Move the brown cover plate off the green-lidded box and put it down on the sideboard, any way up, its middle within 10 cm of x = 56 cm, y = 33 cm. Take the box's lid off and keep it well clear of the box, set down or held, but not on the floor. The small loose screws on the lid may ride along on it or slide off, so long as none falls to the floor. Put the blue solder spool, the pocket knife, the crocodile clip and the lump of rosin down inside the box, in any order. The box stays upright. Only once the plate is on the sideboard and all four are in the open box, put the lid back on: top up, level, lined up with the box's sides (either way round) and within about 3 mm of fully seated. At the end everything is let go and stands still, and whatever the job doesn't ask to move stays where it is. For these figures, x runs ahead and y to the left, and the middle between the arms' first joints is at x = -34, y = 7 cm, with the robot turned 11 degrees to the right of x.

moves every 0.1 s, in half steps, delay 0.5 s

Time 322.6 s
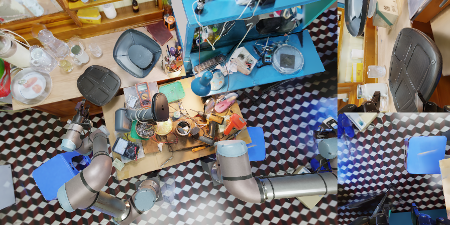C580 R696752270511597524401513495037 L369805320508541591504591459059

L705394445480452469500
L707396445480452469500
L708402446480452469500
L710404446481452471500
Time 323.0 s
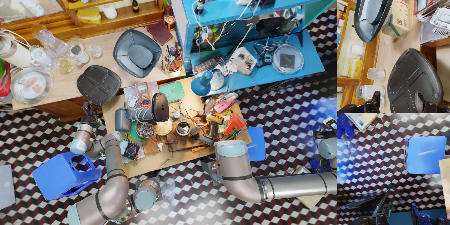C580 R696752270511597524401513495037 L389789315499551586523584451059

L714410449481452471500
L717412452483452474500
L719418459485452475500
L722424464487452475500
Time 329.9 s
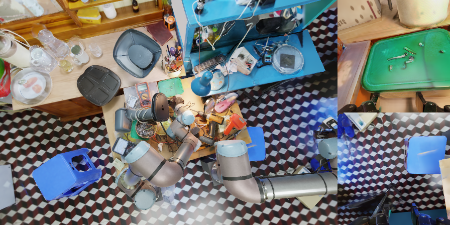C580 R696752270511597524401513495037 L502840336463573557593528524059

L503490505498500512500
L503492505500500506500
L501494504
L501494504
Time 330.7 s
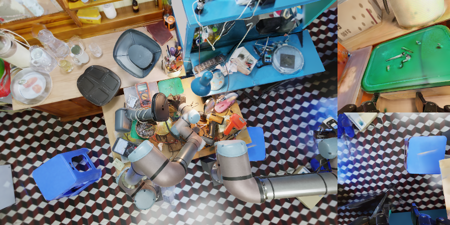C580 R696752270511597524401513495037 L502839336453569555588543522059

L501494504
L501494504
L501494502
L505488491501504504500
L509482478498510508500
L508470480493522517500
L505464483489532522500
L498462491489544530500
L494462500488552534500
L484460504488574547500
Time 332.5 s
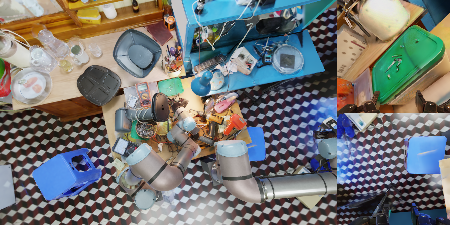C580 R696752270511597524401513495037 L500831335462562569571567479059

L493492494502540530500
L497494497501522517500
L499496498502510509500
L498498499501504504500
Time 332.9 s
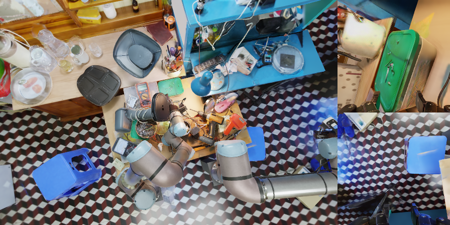C580 R696752270511597524401513495037 L499829335478556580536581453059

hold
hold
hold
hold
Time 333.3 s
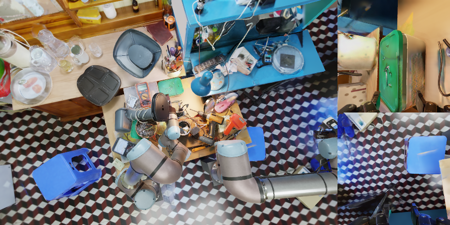C580 R696752270511597524401513495037 L498828334487553584513585449059

L498508506500500500460
L496518513500500500460
L497518516500500500460
L497518516
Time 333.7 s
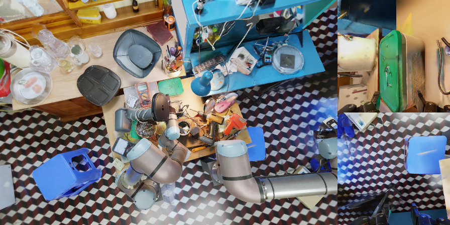C580 R696752270511597524401513495037 L498828334487552584511585449059

L498512512500500500473
L500508508500500500487
L501504504
hold
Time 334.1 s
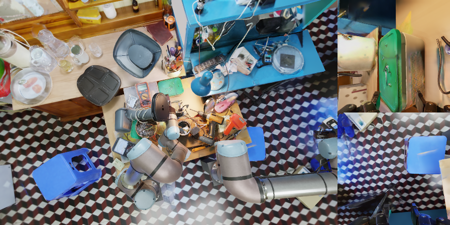C580 R696752270511597524401513495037 L498829335487552584510585449047

hold
hold
hold
L502498501500500500480
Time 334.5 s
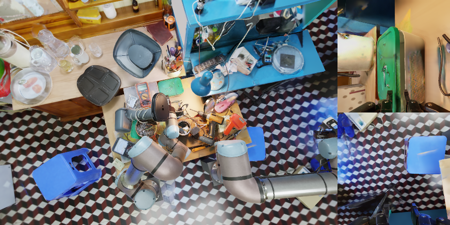C580 R696752270511597524401513495037 L497831336487552584510585449019

L502500501500500500480
L500500500500500500480
hold
L500500500500500500493
L500500500500500500495
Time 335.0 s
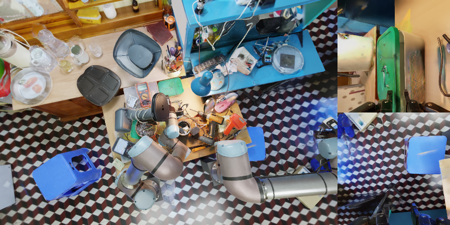C580 R696752270511597524401513495037 L497831336487552584510585449019

L500500500500500500495
L500500500500500500495
hold
hold
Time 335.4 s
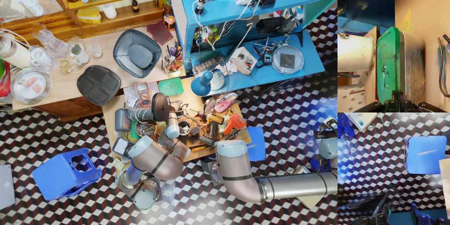C580 R696752270511597524401513495037 L497831336487552584510585449004

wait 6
L504500493
L506500487498500499495
L512500474496500499495
L515500463494500498496
L517500457492500498496
L520500456492500498496
L515498463494500498495
L513496471
L508486480
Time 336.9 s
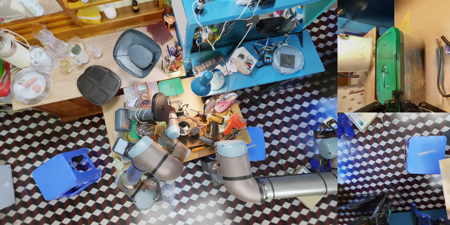C580 R696752270511597524401513495037 L498831334487553584511585448004

L505478489
L502480494
L501484496
L501490498
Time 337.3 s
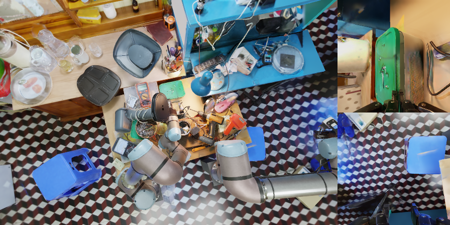C580 R696752270511597524401513495037 L500831330487555582512583446004

L499494498
L499496498
hold
hold
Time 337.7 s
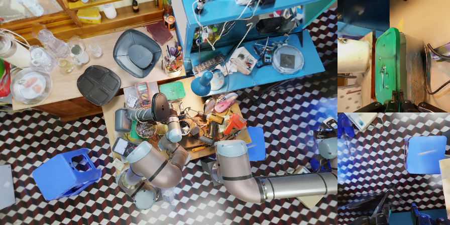C580 R696752270511597524401513495037 L501829328487556582512583445004

hold
hold
hold
hold
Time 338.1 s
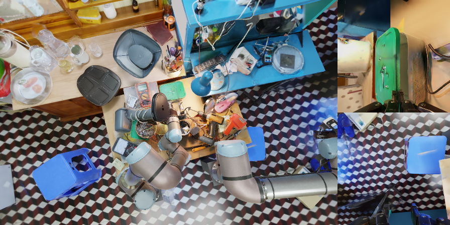C580 R696752270511597524401513495037 L501828328487556582512583445004

L502496494498500501496
L502492488
L504492474496502501496
L505492462
L512490453492500498496
L517488449489494497496
L523478453479488494496
L527470458473484494496
L530462469463478491496
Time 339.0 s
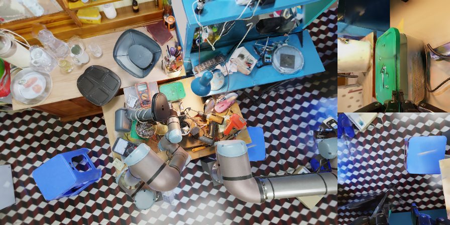C580 R696752270511597524401513495037 L501827327487557581511582444004

L534452479458474487496
L541450489455464484496
L545448497455456482496
L534460500467462486496
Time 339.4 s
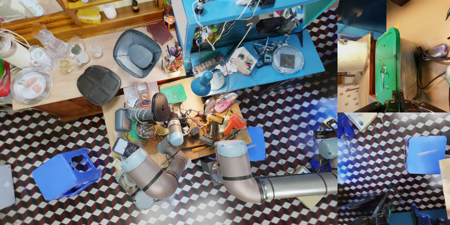C580 R696752270511597524401513495037 L503826321487561578513579441004

L523470501478472491496
L513482500487484494496
L506490500494492498496
L502494501
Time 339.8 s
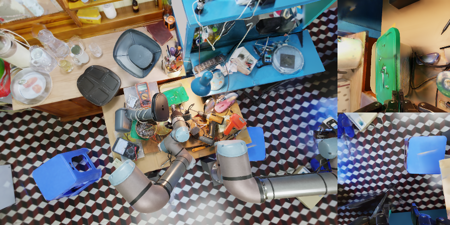C580 R696752270511597524401513495037 L508821318482573566524568430004

hold
hold
hold
hold
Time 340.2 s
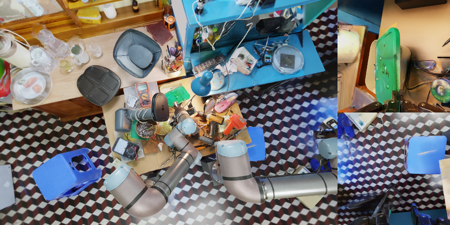C580 R696752270511597524401513495037 L511817318478581554536558427004

hold
hold
L509468498507504506496
L518438495513508512496
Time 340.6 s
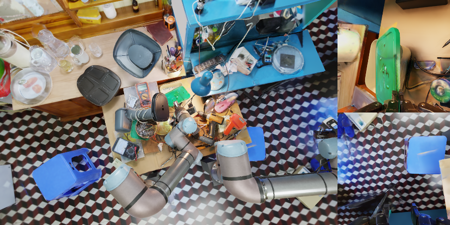C580 R696752270511597524401513495037 L511817318477582553537558427004

L529390500521514521496
L536352505527518529496
L536328519527522535496
L533316531528524540496
L513326539524520539496
L495338544521518535496
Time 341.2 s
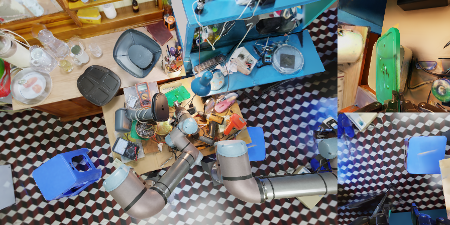C580 R696752270511597524401513495037 L512814318477580555535560428004

L458352544517514532496
L425362542517510528496
L380370531516506522496
L346374520516504515496
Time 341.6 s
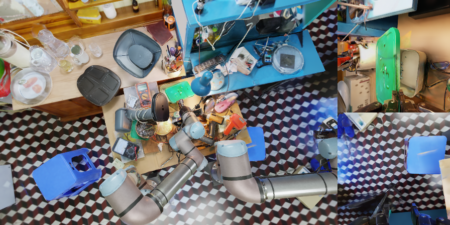C580 R696752270511597524401513495037 L516795320472570566520571433004

L317384503515502505496
L297396487516500496496
L287414473516498488496
L281428465515498484496
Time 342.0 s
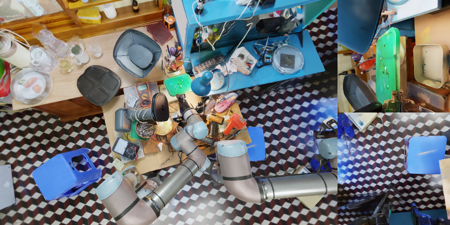C580 R696752270511597524401513495037 L510774326467559574504579439004

L276448460516498482496
L272464459516498480496
L268482459516498480496
L267494463516498480496
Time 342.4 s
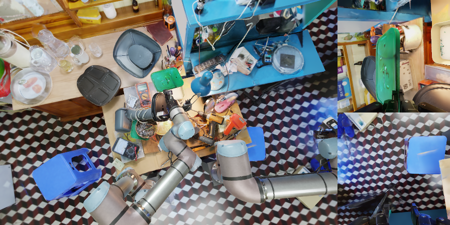C580 R696752270511597524401513495037 L488760327467553578503583444004

L266508467518500482496
L265518469518500482496
L266532471515500484496
L266542473515502486496
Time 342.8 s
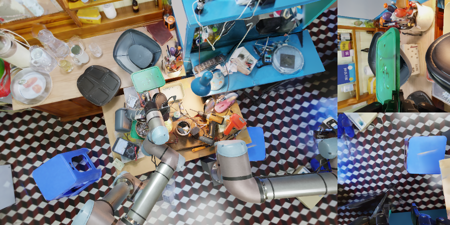C580 R696752270511597524401513495037 L465755323470551580509585449004

L269556476512504489496
L271566477509504490496
L274580480506506495496
L277588483502508499496
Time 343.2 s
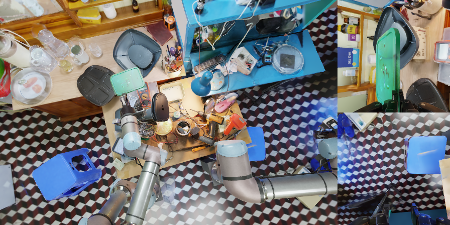C580 R696752270511597524401513495037 L437755319474548584517588455004

L281600486501510502496
L283606491501510504496
L284612496500510506496
L287616501500510508496
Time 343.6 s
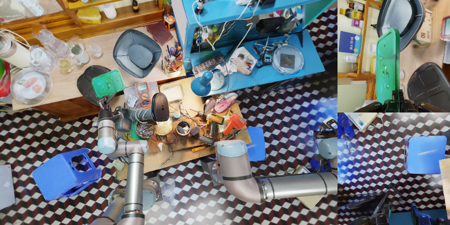C580 R696752270511597524401513495037 L405762317477545587521589460004

L287620507500510508496
L288622511500510508496
L291624514500508508496
L292626517500508506496
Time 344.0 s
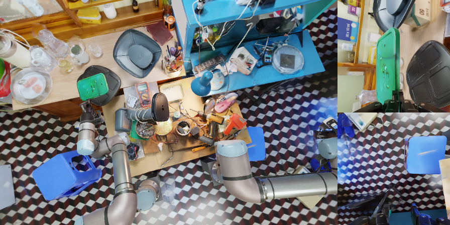C580 R696752270511597524401513495037 L382772316480544587519589459003

L298626519500506506496
L304624520501506504496
L323616518
L340610517501504502496
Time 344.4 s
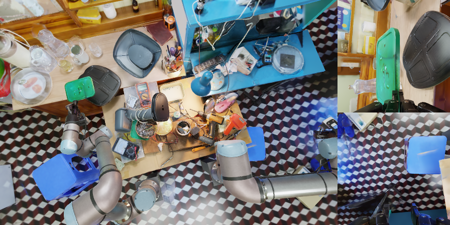C580 R696752270511597524401513495037 L357786317482543588515590459003

L375606514
L402606512
L436610510
L462612509
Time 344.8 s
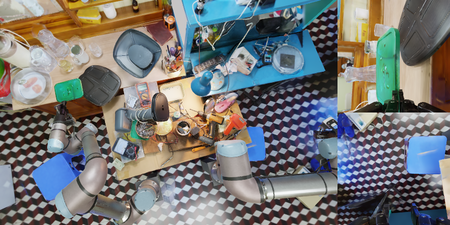C580 R696752270511597524401513495037 L333800319483543589511590459003

L481606509
L491602508
L496580505
L499560504
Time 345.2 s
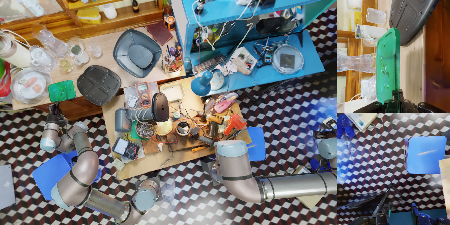C580 R696752270511597524401513495037 L316812321484542589509591459003

L501538502
L501524502
L501514502
L501510502
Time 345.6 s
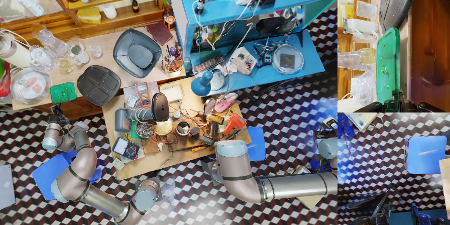C580 R696752270511597524401513495037 L313824322484542589509591459003

L501508502
L501506502
L502506501
L502504501
